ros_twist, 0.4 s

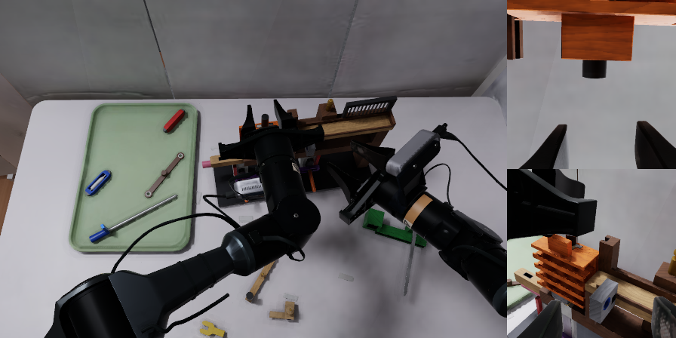R 352 -140 273, 73 64 -24, 67 -74 4, 51. L 432 -9 289, 96 14 -23, -16 99 -5, 38. Camera 67 12 864, 41 -1 -91, -1 -100 0

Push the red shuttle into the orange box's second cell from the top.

right_twist: {linear: {x: 0.000, y: 0.000, z: 0.000}, angular: {x: 0.00, y: 0.00, z: 0.00}}
right_gripper: {position: 0.052}
left_twist: {linear: {x: 0.034, y: 0.195, z: -0.112}, angular: {x: -0.93, y: 0.24, z: 0.29}}
left_gripper: {position: 0.038}
